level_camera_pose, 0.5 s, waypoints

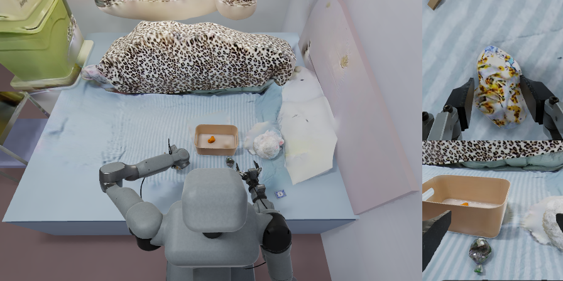R 206 1164 557, -17 26 95, 98 0 17, 100. L -210 1358 625, -18 95 26, 83 1 55, 46. Camera 1383, 1 86 51, 100 -1 0
R551791389483526595598500517100 L448839406482595526583501555046

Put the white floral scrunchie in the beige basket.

L463813416487596525588500548039
